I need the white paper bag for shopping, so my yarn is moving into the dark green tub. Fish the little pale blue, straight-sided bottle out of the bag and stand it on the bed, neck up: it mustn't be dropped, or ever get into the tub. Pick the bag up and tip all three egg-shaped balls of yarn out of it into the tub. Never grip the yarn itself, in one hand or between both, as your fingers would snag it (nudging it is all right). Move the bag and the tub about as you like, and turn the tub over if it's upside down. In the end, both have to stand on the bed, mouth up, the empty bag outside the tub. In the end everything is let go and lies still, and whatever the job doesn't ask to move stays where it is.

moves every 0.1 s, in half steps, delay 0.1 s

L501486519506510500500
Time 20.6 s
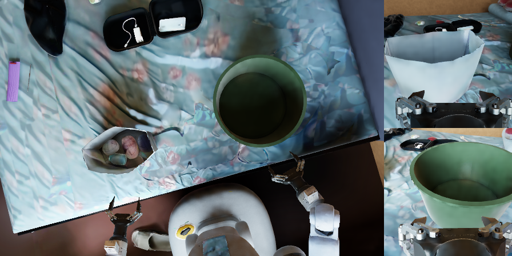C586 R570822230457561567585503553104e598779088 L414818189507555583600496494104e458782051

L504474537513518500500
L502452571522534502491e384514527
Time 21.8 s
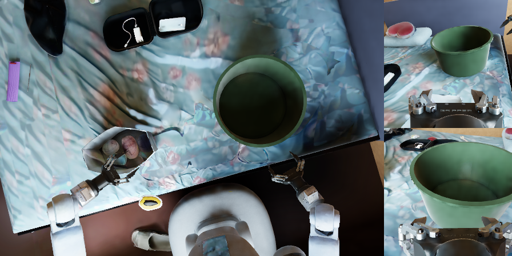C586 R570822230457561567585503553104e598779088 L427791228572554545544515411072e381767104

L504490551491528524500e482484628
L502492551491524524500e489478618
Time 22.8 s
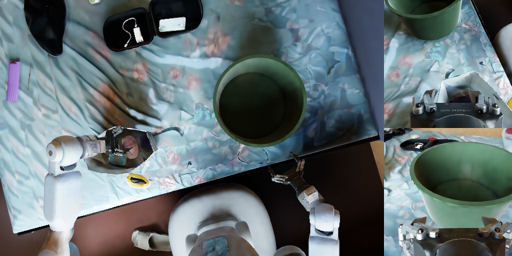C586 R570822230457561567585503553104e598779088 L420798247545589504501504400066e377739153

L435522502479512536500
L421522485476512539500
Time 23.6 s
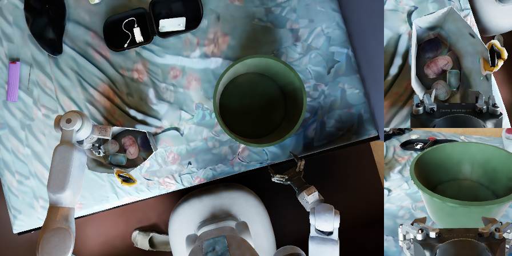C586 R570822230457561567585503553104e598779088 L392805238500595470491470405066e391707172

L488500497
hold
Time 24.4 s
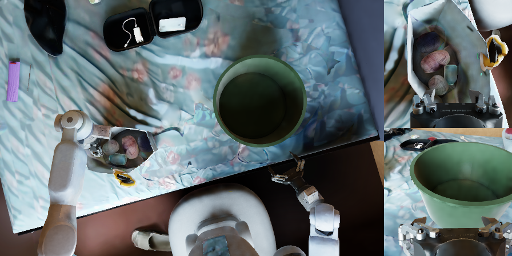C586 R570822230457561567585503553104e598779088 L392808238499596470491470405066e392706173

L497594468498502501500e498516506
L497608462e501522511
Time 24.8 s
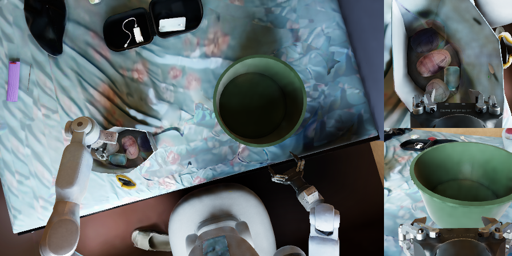C586 R570822230457561567585503553104e598779088 L391828233498596470490470405066e392711174

L499602462
L496600463
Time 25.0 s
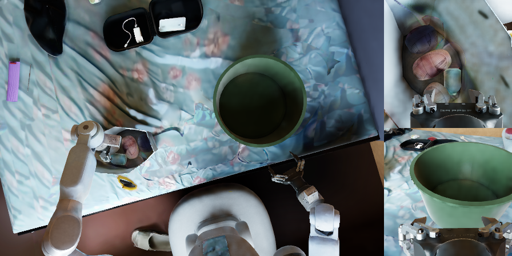C586 R570822230457561567585503553104e598779088 L391835231498596471489471405066e391714175

L497600466
L496584470
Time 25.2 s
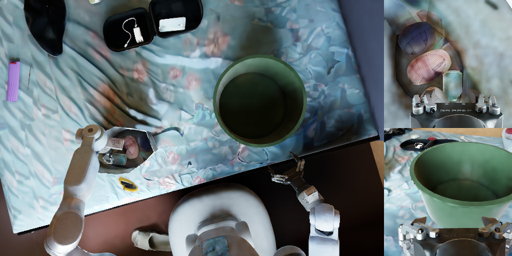C586 R570822230457561567585503553104e598779088 L391845228498596471489471405066e391719176

L495566476
L494550484
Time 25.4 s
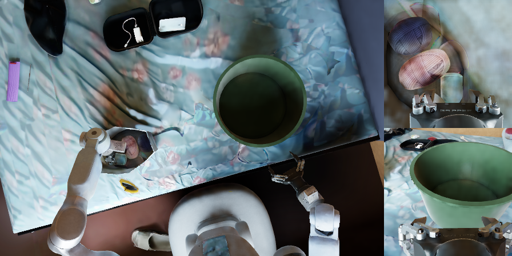C586 R570822230457561567585503553104e598779088 L391853225499595470489470405066e391723176

L496544486
L496540486e496534499
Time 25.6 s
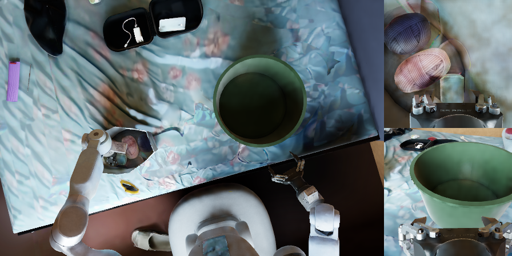C586 R570822230457561567585503553104e598779088 L391859223499595470489470405066e391727177

L496540486e497536497
L499538489
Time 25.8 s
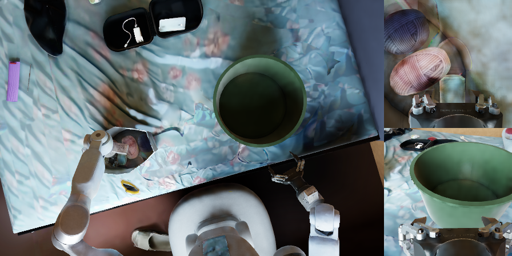C586 R570822230457561567585503553104e598779088 L391862222498595470489470405066e391729177

L497536489
L496526493
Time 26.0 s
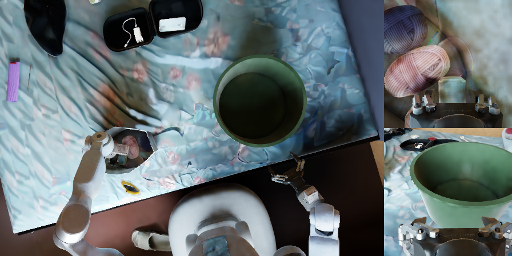C586 R570822230457561567585503553104e598779088 L390867221498595470489470405066e390732177

L497516495
L498508499
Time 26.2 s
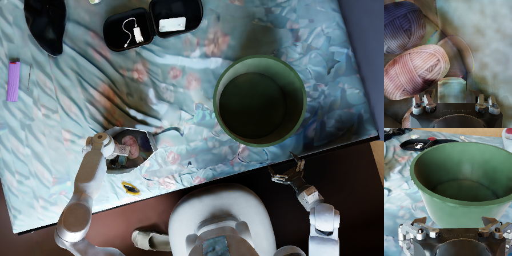C586 R570822230457561567585503553104e598779088 L390868221498595470489470405066e391733177

hold
hold
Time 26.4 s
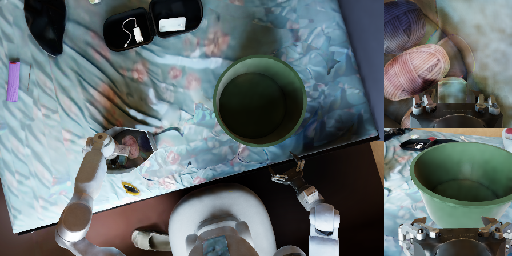C586 R570822230457561567585503553104e598779088 L390869220498595470489470405066e391733177

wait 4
L500500500500502500494
L500500500500502500494
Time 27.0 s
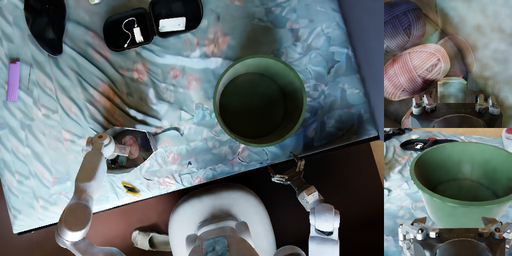C586 R570822230457561567585503553104e598779088 L390869221498595470489470405065e391733177

L500500500498500499489
L500500500498500499489
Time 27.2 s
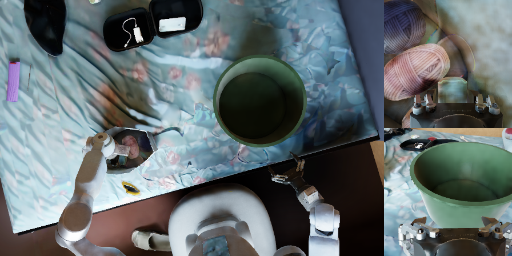C586 R570822230457561567585503553104e598779088 L390869221498595470489470405060e391733177

L500500500500500500489
L501500498500500500489
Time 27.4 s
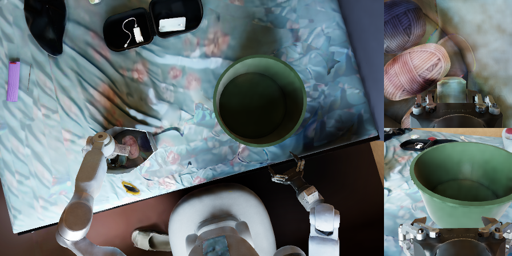C586 R570822230457561567585503553104e598779088 L390869221498595469489469406058e391734178

L501500498500500500494
L498500499500500500494
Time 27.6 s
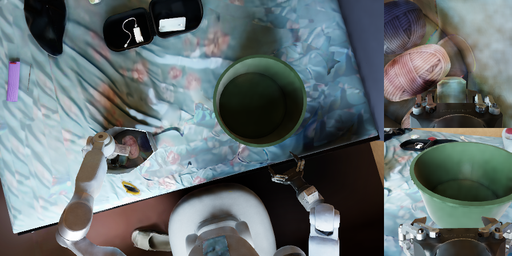C586 R570822230457561567585503553104e598779088 L390869221498595469489469406058e391734178

L499486502500500500494
L498472506500500500504
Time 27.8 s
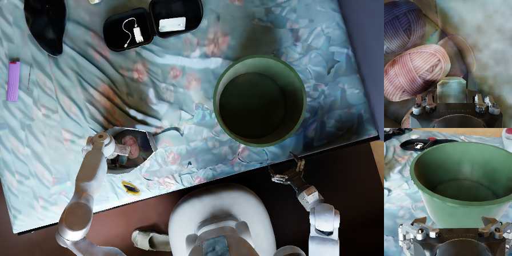C586 R570822230457561567585503553104e598779088 L390868221498595469488469406058e391733177

L497442516
L498422520
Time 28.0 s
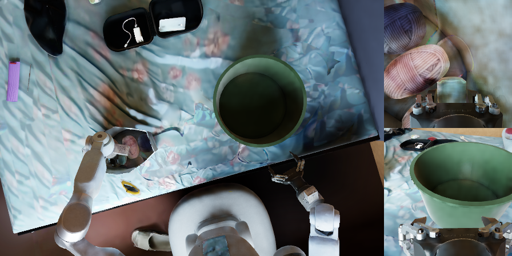C586 R570822230457561567585503553104e598779088 L390863221498595469488469406058e390730177

L501398532
L503384534
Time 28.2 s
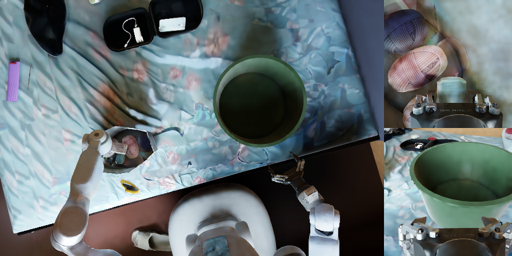C586 R570822230457561567585503553104e598779088 L390854223498595468488468406058e390725176

L503374538e492448479
L502370536e495450480
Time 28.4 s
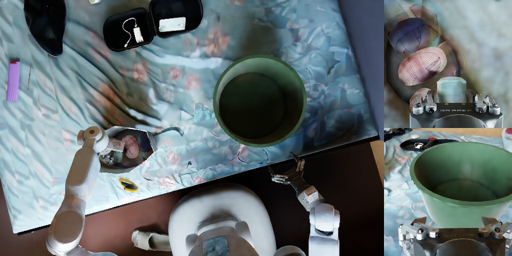C586 R570822230457561567585503553104e598779088 L390844226498595468488468406058e389721174

L504370537
L504370537
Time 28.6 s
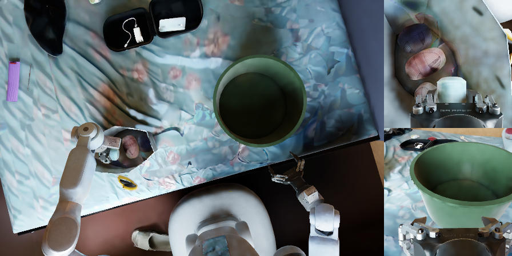C586 R570822230457561567585503553104e598779088 L390831229498595468489468406058e389716172

L500370537
L497370541504502501500
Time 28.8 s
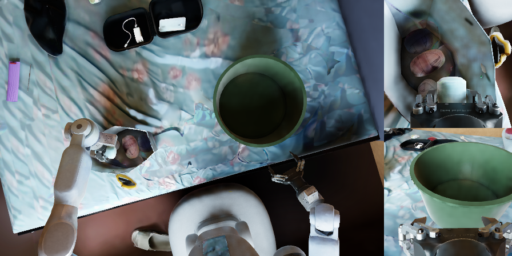C586 R570822230457561567585503553104e598779088 L391819232498595468489468406058e390710171

L455398547519504512500
L418424551533506522500e496438455
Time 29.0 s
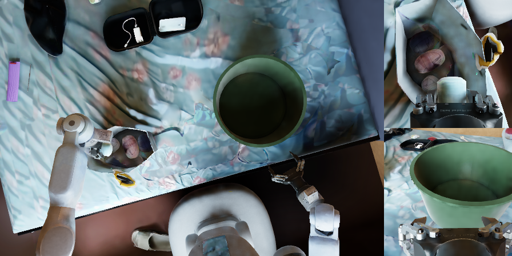C586 R570822230457561567585503553104e598779088 L389806236496596471488471405058e390705170

L391464537538506526500e479454436
L377492529542508529500
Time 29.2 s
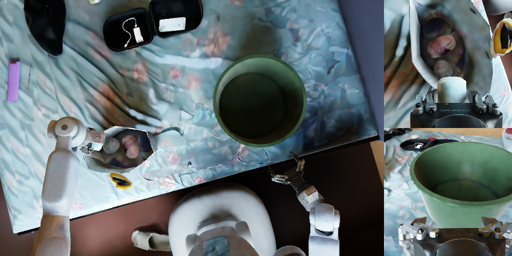C586 R570822230457561567585503553104e598779088 L379800242487598485488484402058e389700165

L377516516541508524500
L382522512539510522500
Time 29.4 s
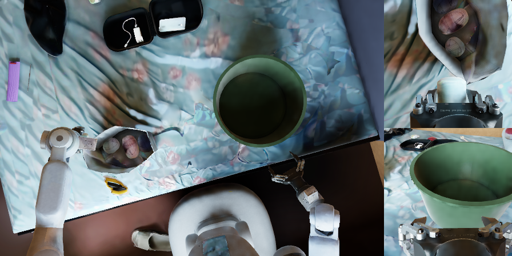C586 R570822230457561567585503553104e598779088 L366801246476597502485498401058e385699157

L384536506536514521500
L385548500533516522500e456562421
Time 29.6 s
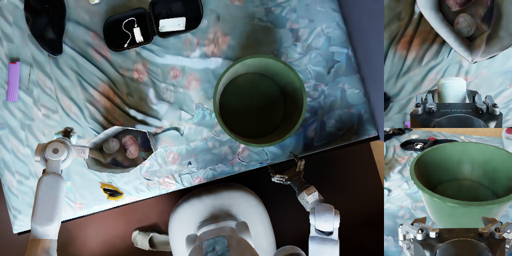C586 R570822230457561567585503553104e598779088 L353803248468593518480512403058e381702148

L392564492530520527500e460570428
L401578488527524531500
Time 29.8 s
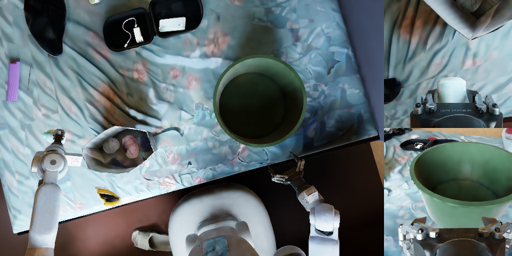C586 R570822230457561567585503553104e598779088 L336809249459584536469524408058e376709139

L409588482520528539500
L407596475514530546500
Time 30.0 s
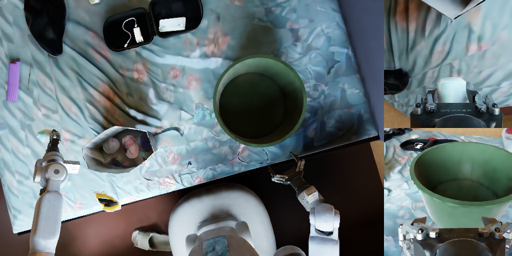C586 R570822230457561567585503553104e598779088 L329815249454576545459527413058e374714136

L413602471509530548500
L411600468506530550500e497576532
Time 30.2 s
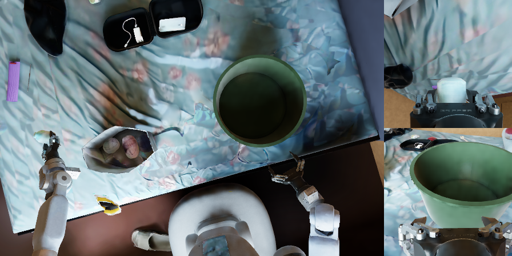C586 R570822230457561567585503553104e598779088 L320823248447564556445524420058e373719137

L422602473503530549500e504592545
L424602474503526547500
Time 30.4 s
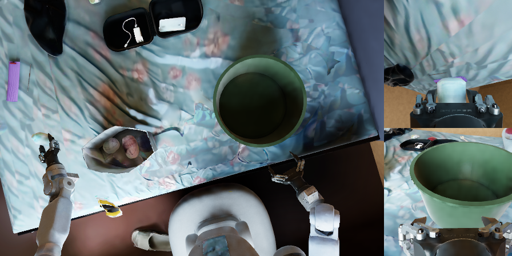C586 R570822230457561567585503553104e598779088 L311832246444552564432515428058e373727141

L443604481502520536500
L454606480499512525500
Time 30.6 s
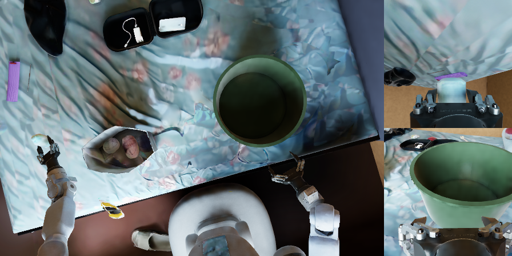C586 R570822230457561567585503553104e598779088 L305842245443542571424506435058e375738146

L474594488498506514500
L488584492498502506500e533602509
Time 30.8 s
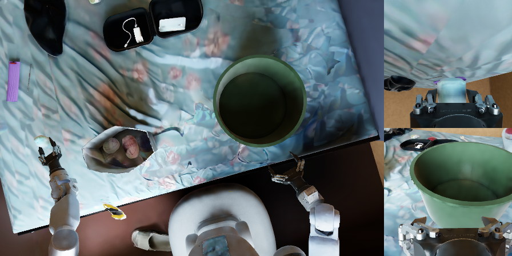C586 R570822230457561567585503553104e598779088 L301852244443538573421500438058e378750151

L493556496e523574498
L492534493
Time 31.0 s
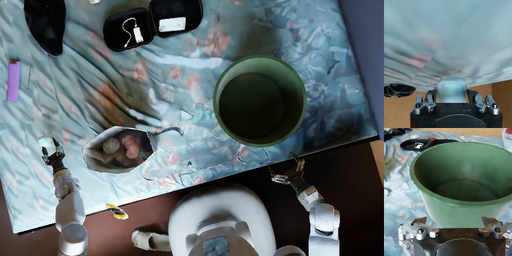C586 R570822230457561567585503553104e598779088 L301862243443538573421499439058e382760152

L492512498
hold
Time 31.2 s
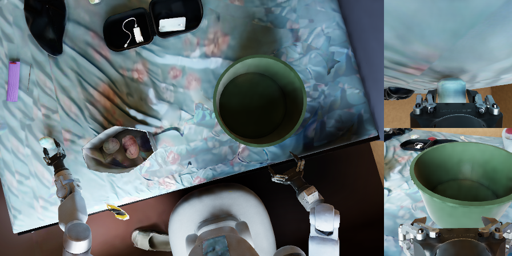C586 R570822230457561567585503553104e598779088 L300863243443538573421499439058e383763152

hold
hold
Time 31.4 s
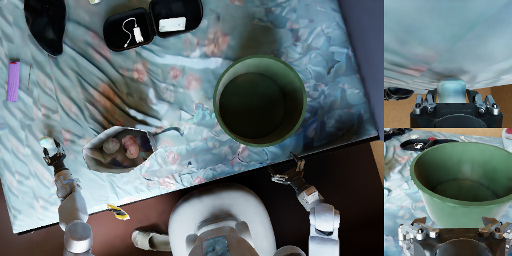C586 R570822230457561567585503553104e598779088 L300863243443537573421499439058e383763152

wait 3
L501504502
L500510500
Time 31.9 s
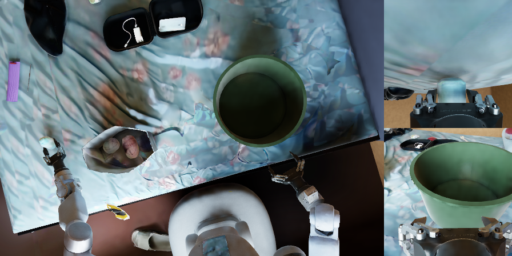C586 R570822230457561567585503553104e598779088 L300863243443537573421499439058e383764152

L500510500
L498510499
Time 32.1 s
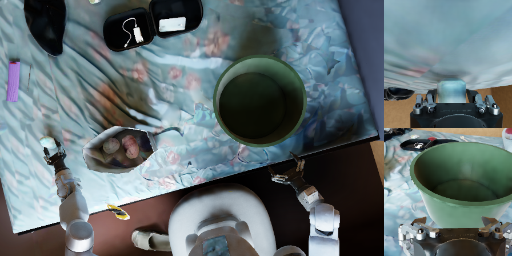C586 R570822230457561567585503553104e598779088 L300864243443537573421499439058e384765153

L498510499
L500510500
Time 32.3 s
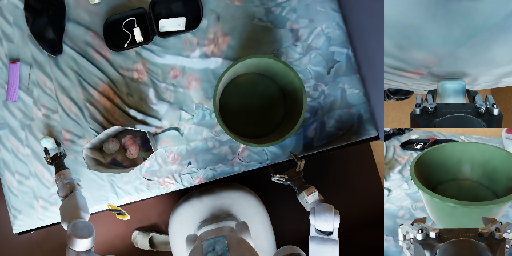C586 R570822230457561567585503553104e598779088 L300865243443537573421499439058e384766153

L500500500
L500500500
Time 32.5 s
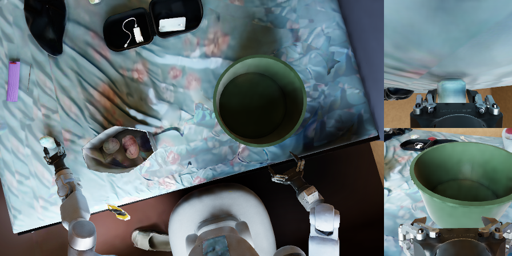C586 R570822230457561567585503553104e598779088 L300865244442536573421499438058e385767153

hold
hold
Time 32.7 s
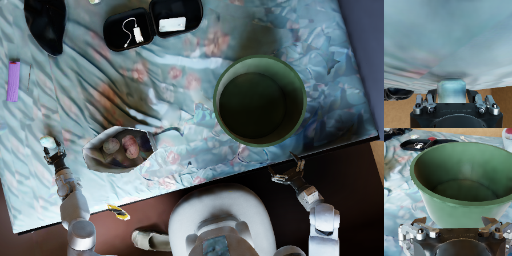C586 R570822230457561567585503553104e598779088 L300865244443537573421499438058e385767153

hold
L501502498500500500521
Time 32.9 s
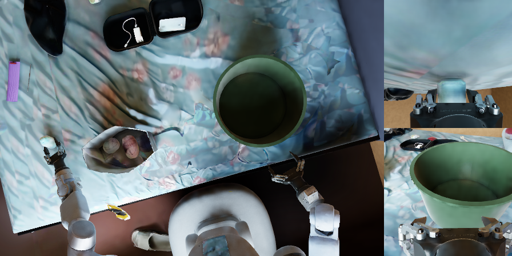C586 R570822230457561567585503553104e598779088 L300865244442537573421499438058e385767153

L501502498500500500521
L500500500500500500516
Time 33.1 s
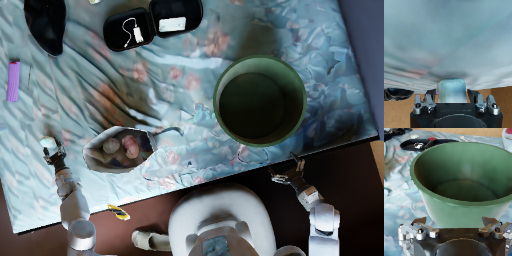C586 R570822230457561567585503553104e598779088 L300865244443537573421499438068e385767153

L500500500502500501505
hold
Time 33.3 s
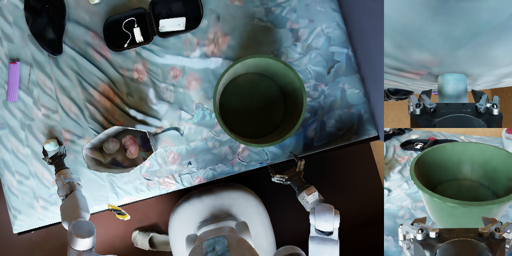C586 R570822230457561567585503553104e598779088 L300865244443537573421499438078e385767153

hold
hold
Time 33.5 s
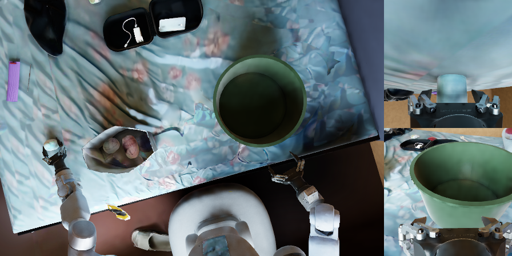C586 R570822230457561567585503553104e598779088 L300866243443537573421499439078e385767153

L506490493
L511482484
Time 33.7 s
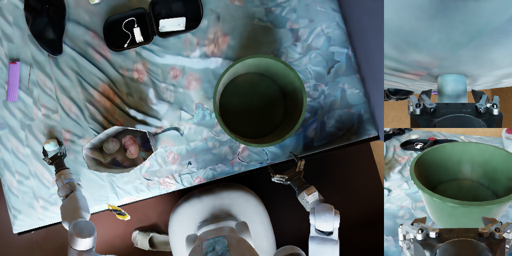C586 R570822230457561567585503553104e598779088 L301865244443536573421499439078e384766152

L524466461
L538454447
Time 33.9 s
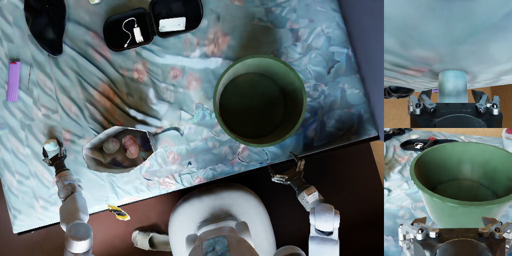C586 R570822230457561567585503553104e598779088 L301862241442536573421499438078e382762151

L551444452496490484500
L561440468496480472500e459396413
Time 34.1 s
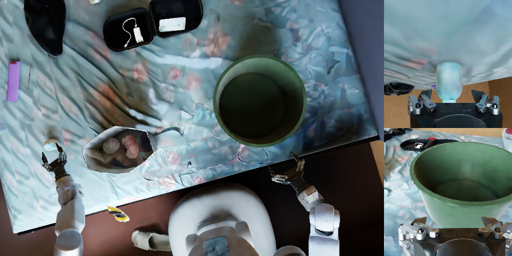C586 R570822230457561567585503553104e598779088 L304857235441537572422499437078e377752145

L568422495499472460492e470410404
L569420506497464451492
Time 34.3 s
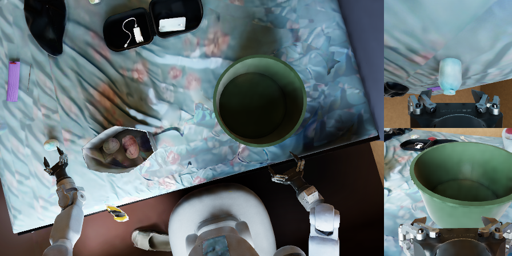C586 R570822230457561567585503553104e598779088 L309852230439546565429505430077e373741137

L569412520499464452489
L570410524499466452493
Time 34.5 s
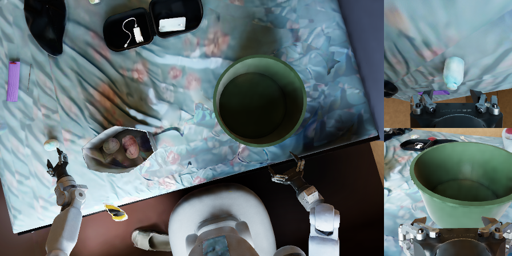C586 R570822230457561567585503553104e598779088 L316845230440558554442514420071e372734129

L563412518499466452491
L560408522501466452493
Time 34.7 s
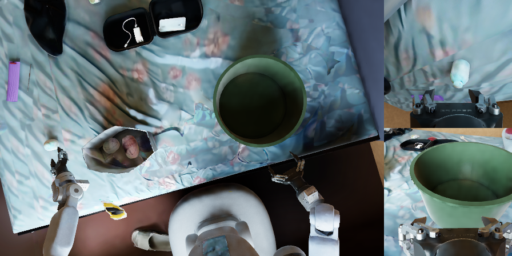C586 R570822230457561567585503553104e598779088 L323837230445570545457522413065e371730124

L558412521501466452482
L556414522501466452484e500496500
